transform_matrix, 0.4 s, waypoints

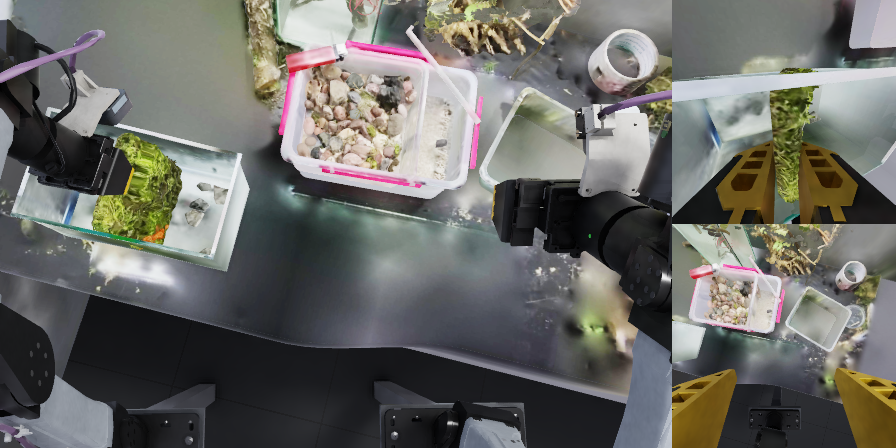R 272 -270 313, 49 1 -87, 2 -100 0, 93. L 335 226 137, -8 -35 -93, -24 -90 36, 16. Camera 134 -9 863, 20 -6 -98, -1 -100 6
right matrix: 0.872 0.018 0.489 0.272 0.014 -1.000 0.011 -0.270 0.489 -0.002 -0.872 0.313; gripper: 0.093
left matrix: 0.966 -0.244 -0.081 0.335 -0.257 -0.900 -0.353 0.226 0.013 0.362 -0.932 0.137; gripper: 0.016

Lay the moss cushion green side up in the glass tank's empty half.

left matrix: 0.967 -0.241 -0.088 0.338 -0.256 -0.891 -0.375 0.227 0.012 0.385 -0.923 0.123; gripper: 0.000
